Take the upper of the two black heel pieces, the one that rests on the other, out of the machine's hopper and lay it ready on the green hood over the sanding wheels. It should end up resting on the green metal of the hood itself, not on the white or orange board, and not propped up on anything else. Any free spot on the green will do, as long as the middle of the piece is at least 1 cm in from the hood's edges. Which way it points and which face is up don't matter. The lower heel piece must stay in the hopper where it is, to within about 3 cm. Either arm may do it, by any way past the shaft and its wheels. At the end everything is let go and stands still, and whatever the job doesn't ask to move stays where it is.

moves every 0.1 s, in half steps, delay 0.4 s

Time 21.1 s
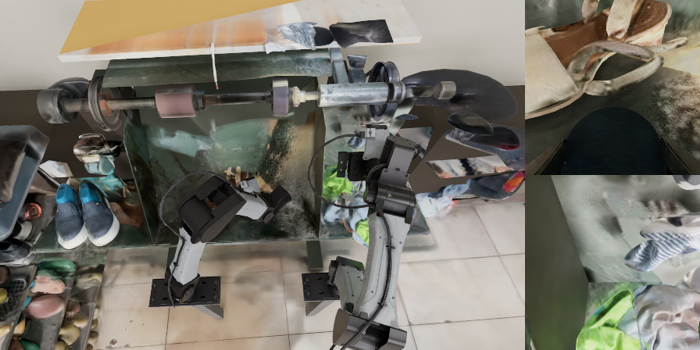C559 R562663365494555583600501506098 L482746370464571560590511541054

L499418499
L499388499
L493358501511506494490
L482348499514510494490
L465340493516516498490
L452340489513518504490
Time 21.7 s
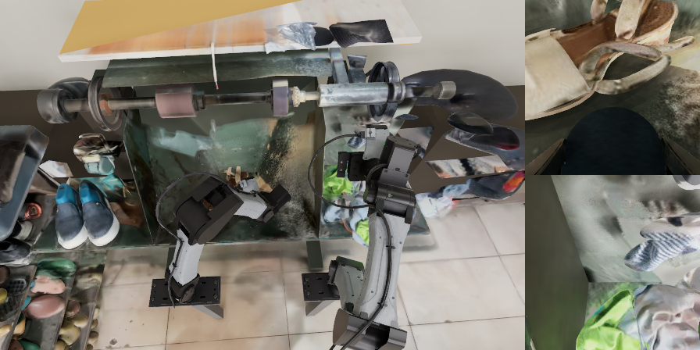C559 R562663365494555583600501506098 L481741369463572558590513541054

L448342485513520507490
L448342485513520507490
L450342485513522507490
L453336488513522507490
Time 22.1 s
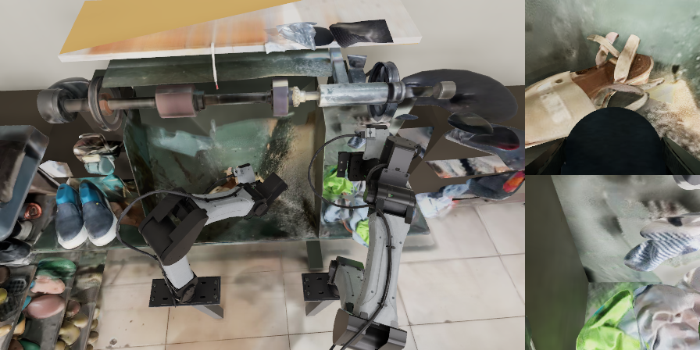C559 R562663365494555583600501506098 L479717369471569567593504536054

L457330489514524503490
L459330488514526503490
L457332483514526503490
L459334482514526503490
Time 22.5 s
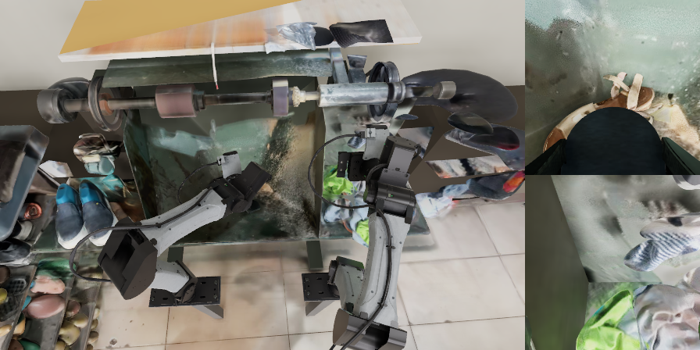C559 R562663365494555583600501506098 L471694368476563574596503528054

L462336482514526503490
L462336479516528501490
L464336485516528501490
L466336489516526501490
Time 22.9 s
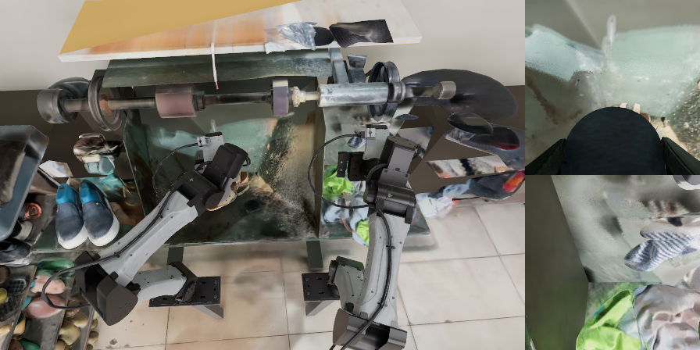C559 R562663365494555583600501506098 L464668367484557580598501519054

L473338505513522501490
L479348519511518503490
L486374526506514503490
L489394520504512501490
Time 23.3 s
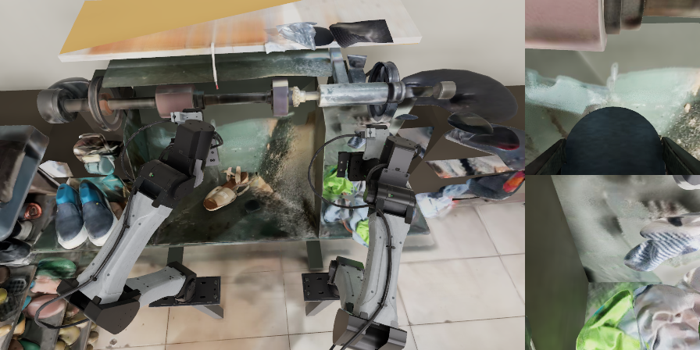C559 R562663365494555583600501506098 L456642367491551586599499511054

L493422507503512503490
L496442496503510500490
L500468486501508501490
L501480484501506499490
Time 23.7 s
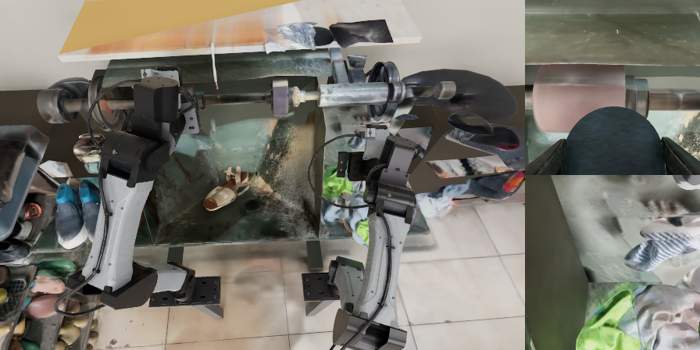C559 R562663365494555583600501506098 L452618375494546589600499507054

L501486484504506499490
L501482487506504497490
L501476490508504497490
L501474490510504496490
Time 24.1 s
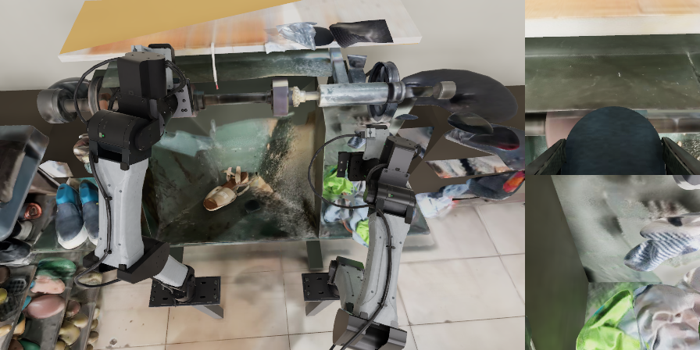C559 R562663365494555583600501506098 L451615375495547588600501505054

L501472493511502497490
L501470493513502496490
L501470493513502496490
L501470493513502496490
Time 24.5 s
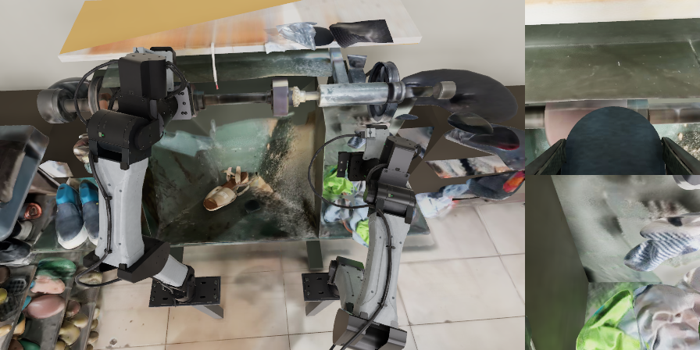C559 R562663365494555583600501506098 L451616375496550587600501504054

L501470493513502496490
L501470493513502496490
L501470493513502496490
L501472493511502497490
L501472493510502496490
L500478492508502497490
L500480494508500497490
L500488497
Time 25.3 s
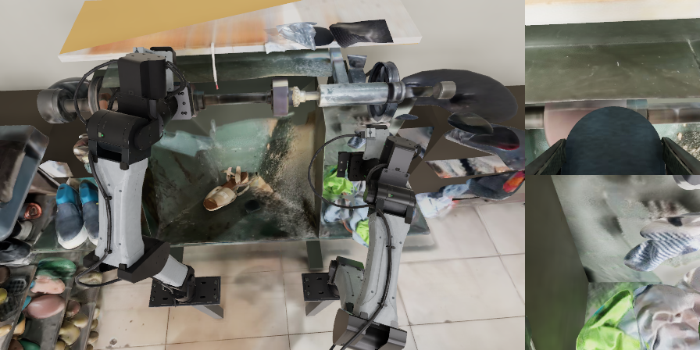C559 R562663365494555583600501506098 L451616375496549587600501504054

L500488497
L500490497
L500488497
L500488497
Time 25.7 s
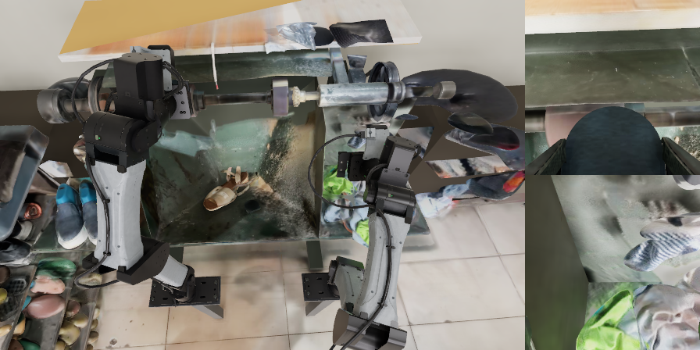C559 R562663365494555583600501506098 L451614374497547588600500503054

L500488497
L500488497
L500488497
L496490518
L493492538501498499490
L491496561
L494504572
L499518555494502500490
L500512545
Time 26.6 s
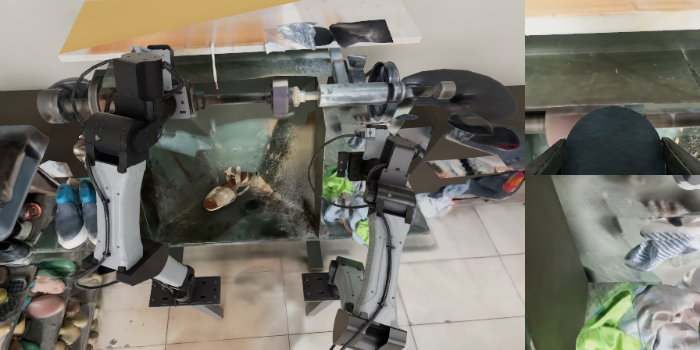C559 R562663365494555583600501506098 L450612377496545589600499505054

L502504535
L499498533
L500502528
L502508527497502500490
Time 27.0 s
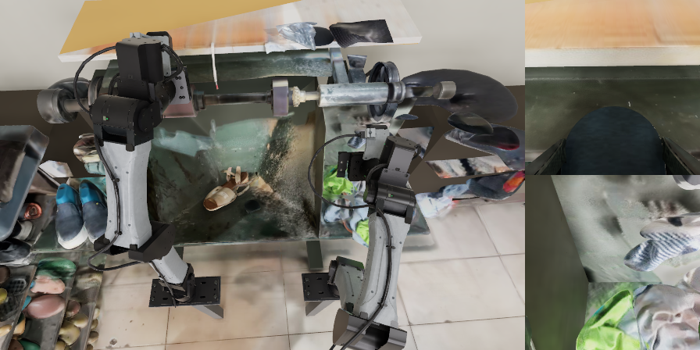C559 R562663365494555583600501506098 L449615385496547588600499505054

L502512524
L502514521494500500490
L500522517492500500490
L500524520490500502490
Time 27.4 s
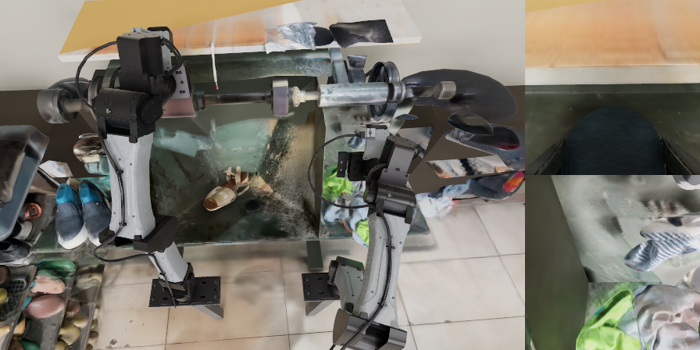C559 R562663365494555583600501506098 L449614389496546589600499505054

L499530516489500500490
L499524510490500502490
L499522504492502500490
L499518504492502500490
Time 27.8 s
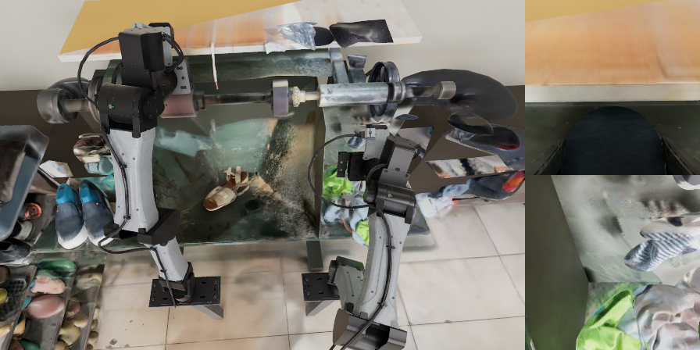C559 R562663365494555583600501506098 L449614392496546589600499505054

L500516506494500500490
L500512503
L501514501
hold
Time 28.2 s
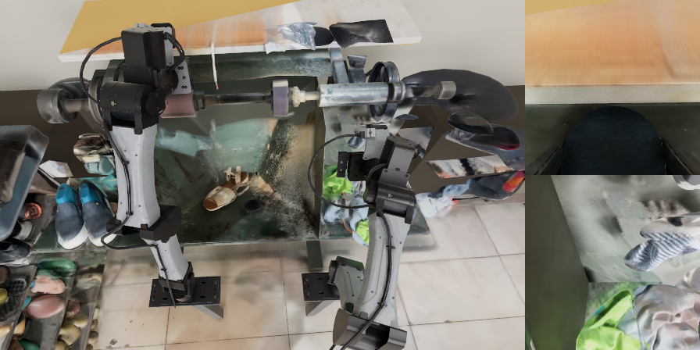C559 R562663365494555583600501506098 L449616393496548588600499505054

hold
hold
L503498497
hold
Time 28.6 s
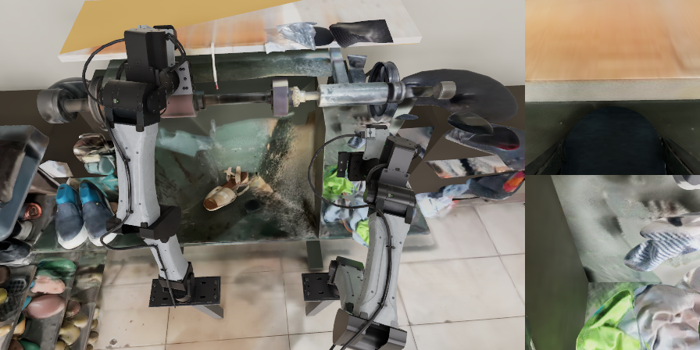C559 R562663365494555583600501506098 L449618393496550587600499505054

hold
L503498497
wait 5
L500502497
L500504497
L500504497500502500520
L500504500497502500520
L500504503497500500515
L500506503
L500520508493500501500
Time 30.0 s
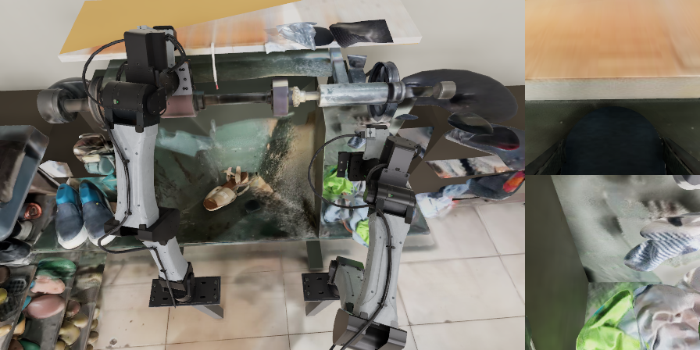C559 R562663365494555583600501506098 L449618393496549587600499505065

L502526510490500502500
L501518484493500501500
L502508460496500501500
L501504462
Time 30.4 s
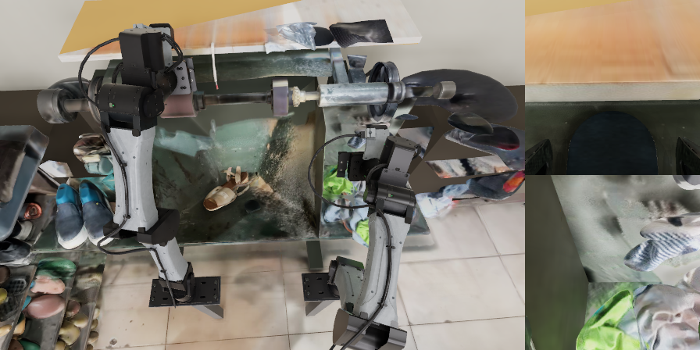C559 R562663365494555583600501506098 L449615392497547588600498505073

L500478452506498500500
L498478456506498500500
L498490462
L497500466499496501500
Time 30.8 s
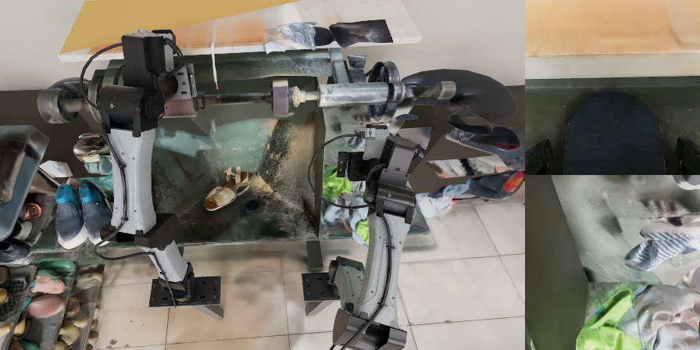C559 R562663365494555583600501506098 L449618388497550587600499504073

L497506472
L497510480496496501500
L496508484
L494510486496496501500
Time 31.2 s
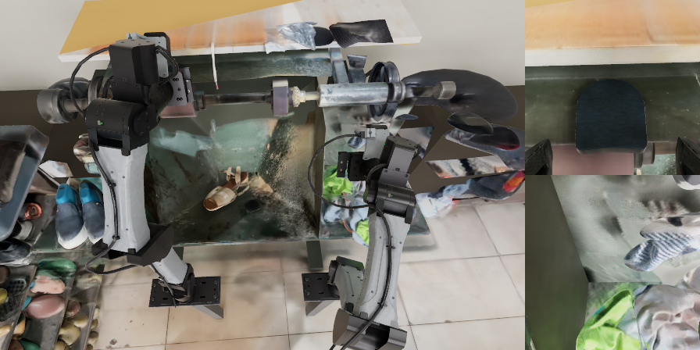C559 R562663365494555583600501506098 L449612380498545589600499503073

L497510486
L497510483496496501500
L496508482
L496510484496496501500
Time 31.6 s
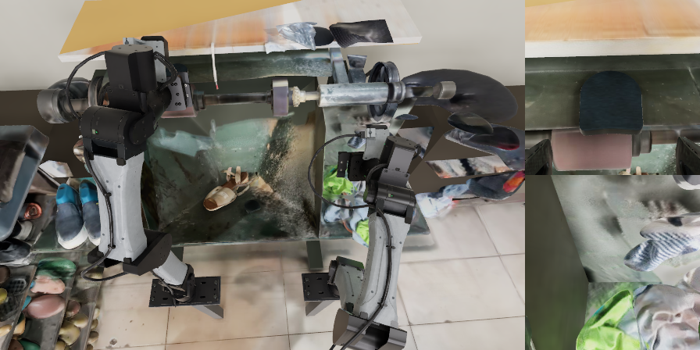C559 R562663365494555583600501506098 L449611377498544590600499503073

L494512492496496501500
L496514499493496501500
L497514503494496500500
L497512503496496501500
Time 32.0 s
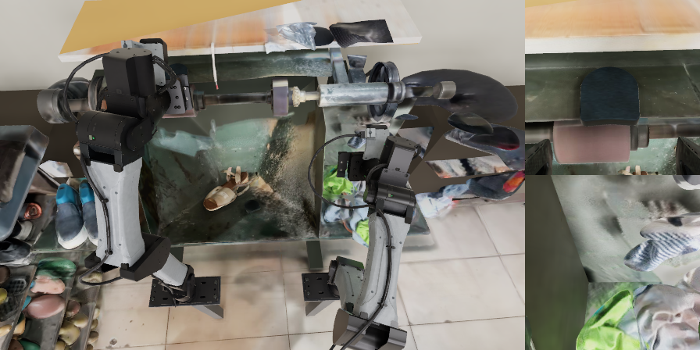C559 R562663365494555583600501506098 L449610375498543590600499503073

L499516507493496501500
L497514506496496501500
L497510506
L497512506
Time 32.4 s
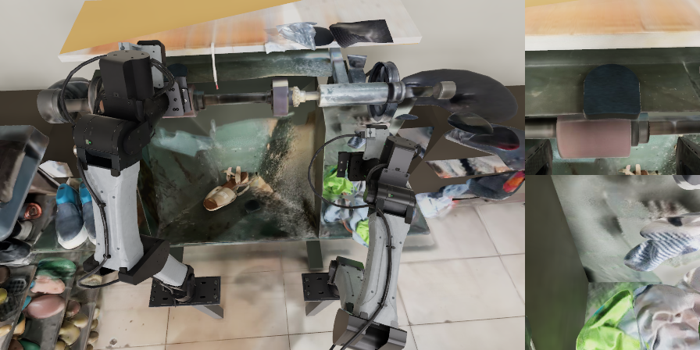C559 R562663365494555583600501506098 L449610374497543590600498504073

L497506506
L497506506
L497506506
L497506506
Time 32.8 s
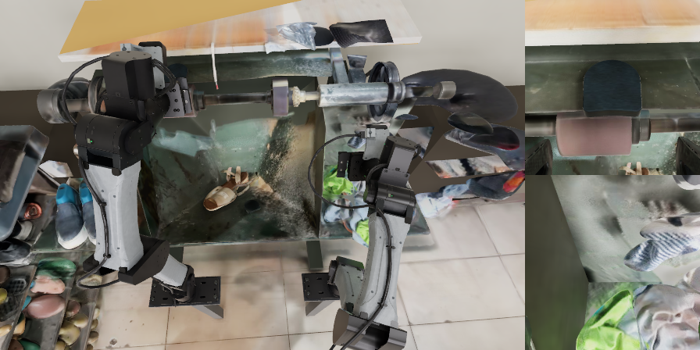C559 R562663365494555583600501506098 L449611374497544590600499504073

L497506506
L499506504
L500506506
L500506506
L500506506
L500506506
L500506506
L500506506
L499506504
L500506506
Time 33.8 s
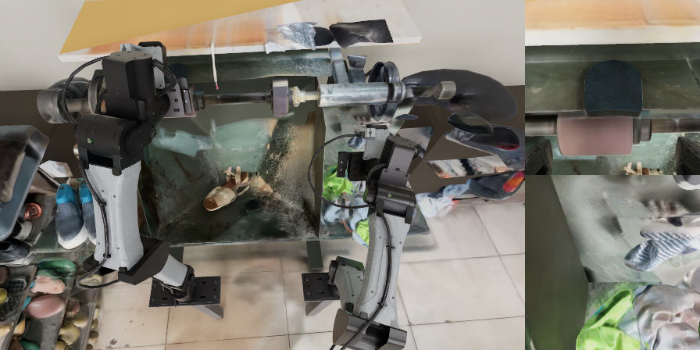C559 R562663365494555583600501506098 L449611374496544590600499505073

L500506506
L500506506
L500506506
L500508506
L500506506
L500506506
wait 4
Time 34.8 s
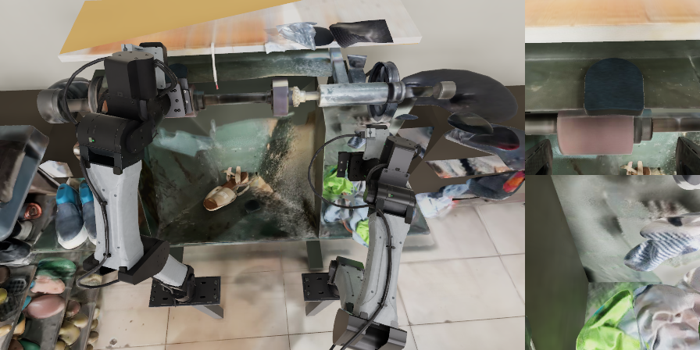C559 R562663365494555583600501506098 L449612374496545589600499505073

hold
hold
hold
hold
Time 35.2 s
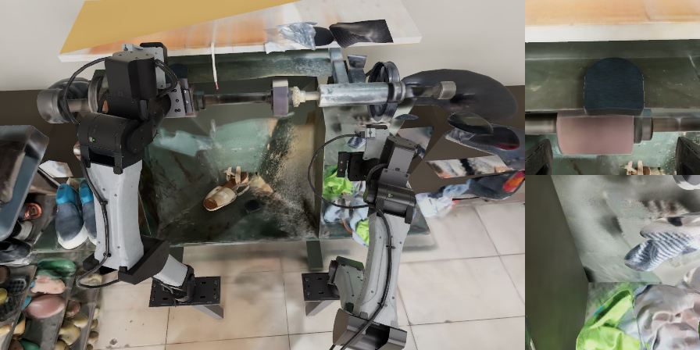C559 R562663365494555583600501506098 L449612374496545589600499505073

done
